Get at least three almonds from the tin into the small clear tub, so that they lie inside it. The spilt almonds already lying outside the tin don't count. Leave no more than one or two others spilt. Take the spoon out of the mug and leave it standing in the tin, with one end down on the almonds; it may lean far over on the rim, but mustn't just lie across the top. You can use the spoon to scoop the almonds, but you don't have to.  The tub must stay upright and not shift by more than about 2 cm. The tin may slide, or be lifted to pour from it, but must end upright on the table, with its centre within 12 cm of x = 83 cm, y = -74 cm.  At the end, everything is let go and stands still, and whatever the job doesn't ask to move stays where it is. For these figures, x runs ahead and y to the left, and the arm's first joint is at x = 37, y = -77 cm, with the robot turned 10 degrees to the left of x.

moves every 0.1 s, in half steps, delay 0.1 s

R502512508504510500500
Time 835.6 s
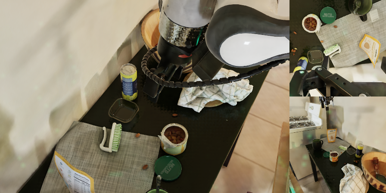C551 R509655379486599501441492420088e635585348

R503524514508520498500
R507544526514536497494
R508560536520546497494
R510570542522554497490
R512574547524558497500
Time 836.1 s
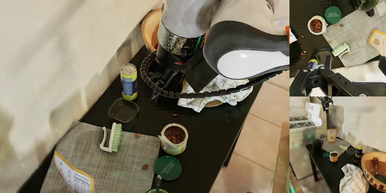C551 R509660382489599509428498430082e634585347

R512574547524560499492
R512572549524560499500
R512572547524560499492
R510572546524560499500
R510572546524560499492
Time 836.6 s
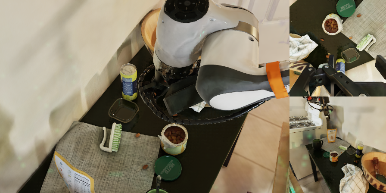C551 R512674390498597526408508461071e628585346

R508572546524558499500
R508572546524558499492
R506572546524558497500
R506570546524560497492
R506568544522560497500
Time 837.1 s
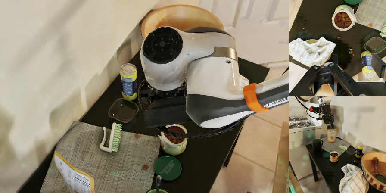C551 R515688398511592538401513499061e617585350

R506566544522560495492
R504564544522562495500
R502564544522562495492
R500566544522562495500
R500566544522560495493
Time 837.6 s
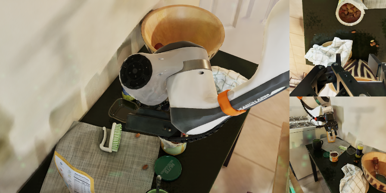C551 R518701405529585543408513537050e604587360

R500568544522560495500
R500568544522562495493
R502568546522562495495
R500570542524562495492
R498570538524560493500
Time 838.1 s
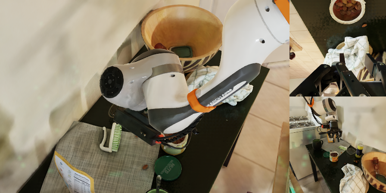C551 R520714412547579540429507570040e589595372

R497578532522550491495
R495584530521538487500
R495592524519524485500
R495596518517514481500
R494568510513506485500e432564497
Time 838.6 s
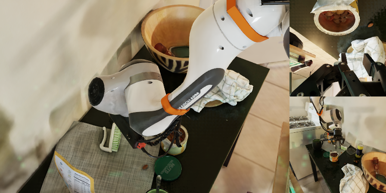C551 R521730417560572534449502586035e575607380

R492536508510504490500e454540488
R490506508508502494500
R492488506506502498500
R496482506
R500484506
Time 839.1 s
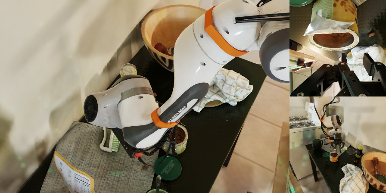C551 R520738418564568537450500587035e567614380

R502488502
R504494498
R504496496
R504498494
R502500494
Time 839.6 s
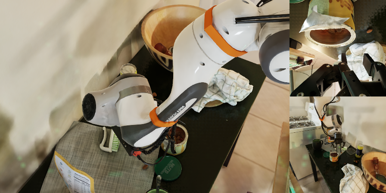C551 R520736419565567537450500587035e567614380

R502500496
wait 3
R500516500
R498530500
R498540500
R496548498498500500494
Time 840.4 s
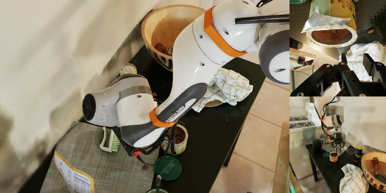C551 R521737418565566537451500587035e567614380

R494552500498500502495e475524487
R490550502498498502495e473524481
R488544501
R486536499
R486536501
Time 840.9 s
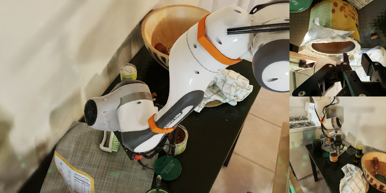C551 R522742418566566536452499588029e564616378

R486538503
R488536505e481520485
R488532505e481518485
R486526503
R484522501496494502500
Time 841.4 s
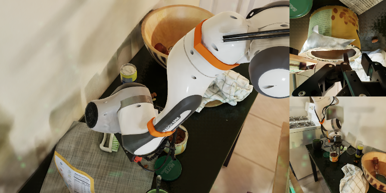C551 R522744418566566536453499588029e563618376

R486522503496496502500
R490520506
R494514506
R496508502
hold
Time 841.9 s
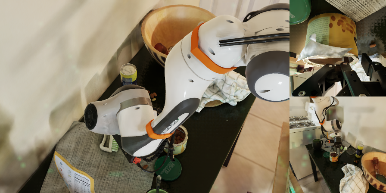C551 R520747418565567537451499587029e561619375

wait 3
R502498498
R502498498
R502498498
R502498500
R504498500
R504498500
R504498500
R504498500
R504498500
R504498500
R504498500
R504498500
R504498500
R504498500
R502496500500500500472
R502496500500500500472
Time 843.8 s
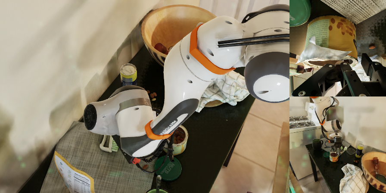C551 R520748418565567536451500587028e561620375

R502496500500500500474
R502496500500500500484
R502496500500500500493e497496480
R500496500500500500493e495496476
R492466504500496502493
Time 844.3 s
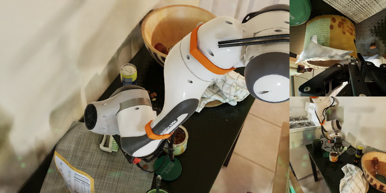C551 R520747418565567536452500588008e561619375

R482438503498494502493
R461432512497484516493
R449436522495476526493
R437448531494468534493e551436478
R432458539496462536493e551442482
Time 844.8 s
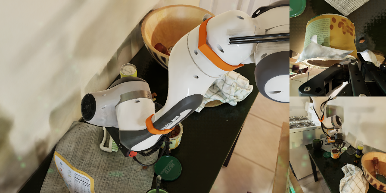C551 R514739420557573539447497585008e565613372

R430464543498460538493
R426468541498458538493
R424470541498458538493
R424470541498458538493
R424468541498458538493
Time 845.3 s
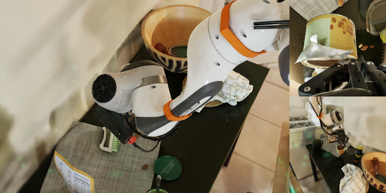C551 R498733427526585547432482571008e573605370

R424468541498460538493
R424470541498460538493
R426474539498462536493
R449482528501470524493
R455490526501472524493
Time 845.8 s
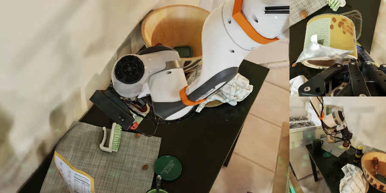C551 R484727434492588547424464554008e578602373

R455496522501470524493
R463500518499474520493
R471506519493484528493
R475510515489490534493
R475516515482494541493e473524515
